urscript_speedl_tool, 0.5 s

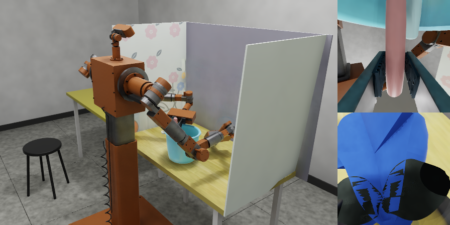R 286 872 1809, -16 73 66, 97 0 23, 28. L 39 680 1645, -33 15 -93, 94 4 -33, 23. Camera 905, 0 34 94, 100 0 0

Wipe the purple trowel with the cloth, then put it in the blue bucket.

speedl(in_tool([-0.020, 0.001, 0.021, 0.00, 0.00, 0.00]), a=5) # right
rq_move(57) # right
speedl(in_tool([0.040, 0.001, -0.002, 0.00, 0.01, 0.00]), a=5) # left
rq_move(73) # left
